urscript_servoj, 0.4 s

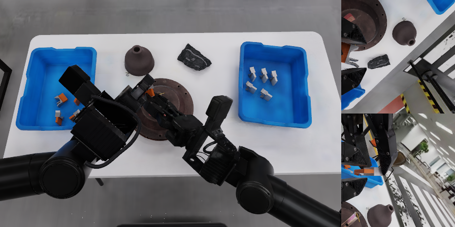R joints -13 -37 54 -120 -71 -1 -23, 439 53 250, 74 63 -22, 37 -67 -65, 21. L joints -50 51 -81 -134 109 -38 65, 471 74 267, 74 -22 -64, 35 -67 65, 41. Camera 147 5 864, 38 -1 -93, -1 -100 0
servoj([-0.2285, -0.6494, 0.9372, -2.0878, -1.2449, -0.0218, -0.4088]) # right
rq_move(203) # right
servoj([-0.8743, 0.8965, -1.4223, -2.3391, 1.9111, -0.6598, 1.1326]) # left
rq_move(155) # left

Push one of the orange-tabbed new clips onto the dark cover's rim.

servoj([-0.2372, -0.6418, 0.9387, -2.0787, -1.2478, -0.0140, -0.4064]) # right
rq_move(255) # right
servoj([-0.8743, 0.8961, -1.4223, -2.3388, 1.9098, -0.6605, 1.1339]) # left
rq_move(255) # left
